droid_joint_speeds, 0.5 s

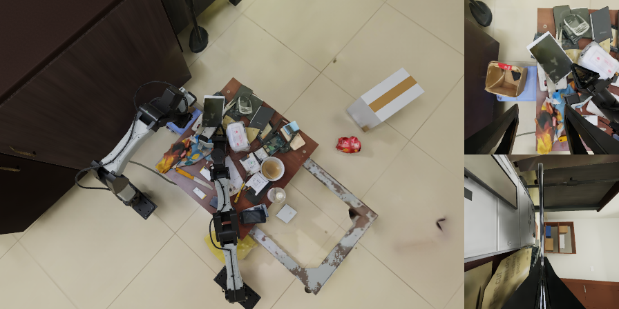R joints 48 162 121 32 9 -89, 511 217 57, 77 62 -15, 11 10 99, 3. L joints 4 105 106 -66 1 3, 434 330 229, 42 0 -91, 0 -100 0, 59. Camera 302 -34 1282, 12 10 -99, 64 -77 0

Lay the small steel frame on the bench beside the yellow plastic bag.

[-0.01, 0.01, 0.01, 0.01, -0.01, 0.01, 1.00, 0.00, 0.00, 0.00, 0.00, 0.00, 0.00, 0.40]
